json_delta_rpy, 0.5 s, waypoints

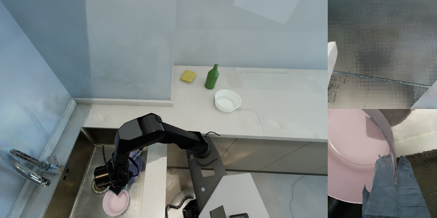R 363 -207 150, 15 21 -96, -60 -76 -26, 3. L 145 330 346, 94 0 -35, -1 -100 -3, 101. Camera 192 -59 964, -8 -59 -80, -99 13 0

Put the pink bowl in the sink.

{"right": {"position": {"x": -12.1, "y": 46.6, "z": -52.7}, "rotation": {"roll": -0.3, "pitch": -0.4, "yaw": 6.5}, "grip": 0.00}}
